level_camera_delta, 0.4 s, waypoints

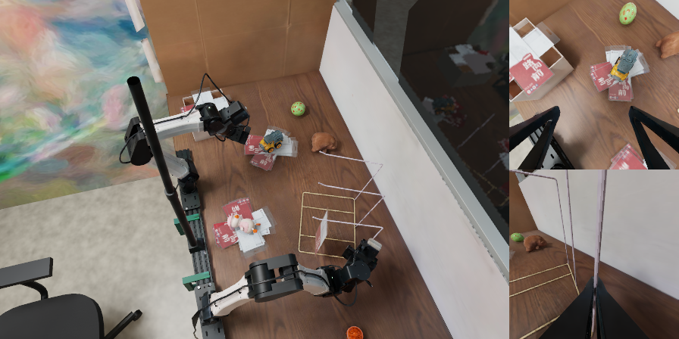R 384 1092 388, 60 16 78, 79 1 -61, 3. L -73 1037 811, 22 83 50, 91 1 -42, 91. Camera 1240, 0 85 52, 100 0 0

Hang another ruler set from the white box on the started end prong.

R500500500500500500497 L431507622467460508501
